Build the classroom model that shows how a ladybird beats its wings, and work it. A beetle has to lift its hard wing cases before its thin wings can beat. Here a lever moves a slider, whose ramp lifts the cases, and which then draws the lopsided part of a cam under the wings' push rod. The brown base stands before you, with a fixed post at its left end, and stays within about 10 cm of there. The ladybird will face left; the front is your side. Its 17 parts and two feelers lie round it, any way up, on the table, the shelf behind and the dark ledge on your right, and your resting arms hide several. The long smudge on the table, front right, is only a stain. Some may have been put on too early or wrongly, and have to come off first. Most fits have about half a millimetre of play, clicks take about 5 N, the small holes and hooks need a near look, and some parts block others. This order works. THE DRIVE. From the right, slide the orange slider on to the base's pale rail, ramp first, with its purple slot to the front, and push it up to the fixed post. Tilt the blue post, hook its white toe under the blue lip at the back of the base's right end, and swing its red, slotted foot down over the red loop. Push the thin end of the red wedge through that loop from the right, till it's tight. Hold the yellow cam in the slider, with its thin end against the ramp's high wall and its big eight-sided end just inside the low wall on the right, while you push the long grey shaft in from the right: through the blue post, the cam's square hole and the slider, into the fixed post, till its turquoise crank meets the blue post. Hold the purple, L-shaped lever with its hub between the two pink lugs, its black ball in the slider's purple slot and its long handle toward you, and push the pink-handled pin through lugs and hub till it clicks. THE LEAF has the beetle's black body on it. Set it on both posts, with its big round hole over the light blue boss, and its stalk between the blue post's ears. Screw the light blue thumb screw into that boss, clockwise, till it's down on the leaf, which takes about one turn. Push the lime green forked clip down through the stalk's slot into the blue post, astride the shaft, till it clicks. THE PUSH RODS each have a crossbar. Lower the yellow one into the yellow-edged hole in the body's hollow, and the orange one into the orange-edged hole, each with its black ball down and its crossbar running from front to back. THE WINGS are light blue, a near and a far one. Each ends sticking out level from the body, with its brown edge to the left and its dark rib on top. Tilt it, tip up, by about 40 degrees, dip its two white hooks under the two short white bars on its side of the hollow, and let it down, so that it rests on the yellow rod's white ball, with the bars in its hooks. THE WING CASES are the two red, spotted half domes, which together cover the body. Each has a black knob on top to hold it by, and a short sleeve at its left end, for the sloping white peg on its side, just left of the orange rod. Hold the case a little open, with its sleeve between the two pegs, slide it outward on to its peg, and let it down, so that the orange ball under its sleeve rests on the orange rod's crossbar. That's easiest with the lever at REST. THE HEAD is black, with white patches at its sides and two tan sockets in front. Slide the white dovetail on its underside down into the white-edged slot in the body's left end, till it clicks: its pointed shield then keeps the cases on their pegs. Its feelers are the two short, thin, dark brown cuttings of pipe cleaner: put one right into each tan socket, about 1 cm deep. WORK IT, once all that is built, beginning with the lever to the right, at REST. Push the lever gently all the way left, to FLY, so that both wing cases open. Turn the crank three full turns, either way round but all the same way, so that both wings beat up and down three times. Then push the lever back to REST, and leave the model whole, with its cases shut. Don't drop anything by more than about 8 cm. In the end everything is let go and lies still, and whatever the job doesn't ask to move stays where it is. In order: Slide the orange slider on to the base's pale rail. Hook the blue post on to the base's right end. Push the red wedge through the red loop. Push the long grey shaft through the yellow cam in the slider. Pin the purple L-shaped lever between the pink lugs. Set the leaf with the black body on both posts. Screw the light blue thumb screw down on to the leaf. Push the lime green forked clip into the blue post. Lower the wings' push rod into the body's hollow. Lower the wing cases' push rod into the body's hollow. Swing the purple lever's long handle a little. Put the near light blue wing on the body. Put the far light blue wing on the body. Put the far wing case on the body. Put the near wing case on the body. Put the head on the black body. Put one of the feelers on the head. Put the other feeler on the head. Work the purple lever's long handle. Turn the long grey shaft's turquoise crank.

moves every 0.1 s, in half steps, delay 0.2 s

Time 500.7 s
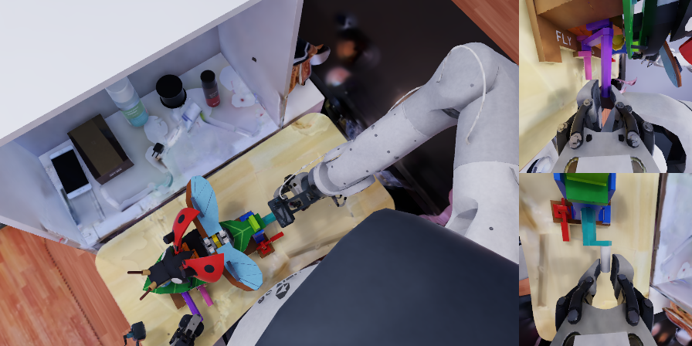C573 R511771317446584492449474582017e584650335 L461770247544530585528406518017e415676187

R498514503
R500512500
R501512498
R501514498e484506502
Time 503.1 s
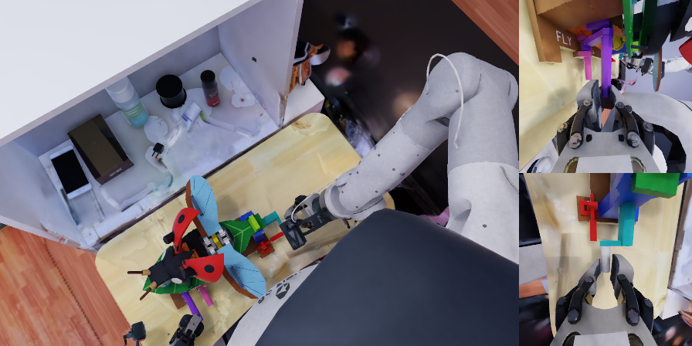C573 R518776306446584492449474582017e582655335 L461770247544530585528406518017e415676187

R491468513e501468503
R488470518
R484476523
R483482529
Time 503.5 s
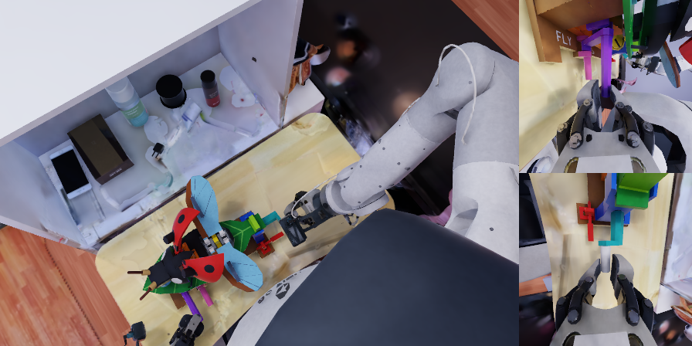C573 R517770307446584492449475582017e584649335 L461770247544530585528406518017e415676187

R481494533
R478500536
R482510531
R482518527
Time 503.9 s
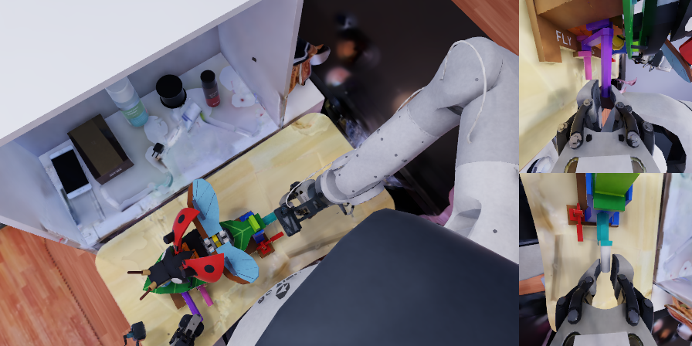C573 R514767313446584492449475582017e583646335 L461770247544530585528406518017e415676187

R486526522
R489530517
R493534510
R498536503
